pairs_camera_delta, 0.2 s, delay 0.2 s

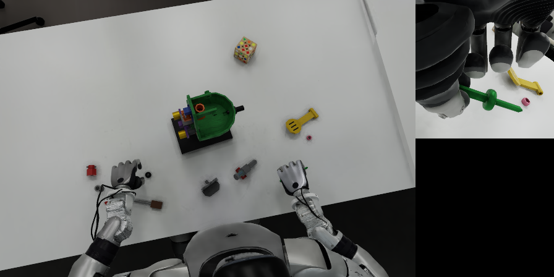R 247 114 812, 32 7 94, 43 88 -22, 7, tips -6 -87 129, -8 -108 128, 2 -77 89, 16 -82 84, 33 -86 75. L -204 107 815, 27 17 95, -27 -93 24, 25, tips -5 77 133, -7 115 132, 3 80 84, 18 83 80, 32 84 73. Camera 864, 0 -24 -97

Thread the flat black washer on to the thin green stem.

R: rotation rx=-0.1 ry=+0.0 rz=+0.1 grip=-7 thumb thumb_x=+0 thumb_y=+0 thumb_z=+0 index index_x=+0 index_y=+0 index_z=+0 ring ring_x=+0 ring_y=+0 ring_z=+0 | L: position x=+6 y=+4 z=+5 rotation rx=-0.7 ry=-0.5 rz=+0.7 grip=+5 thumb thumb_x=+0 thumb_y=+0 thumb_z=+0 index index_x=+0 index_y=-1 index_z=+0 ring ring_x=+0 ring_y=+0 ring_z=+0
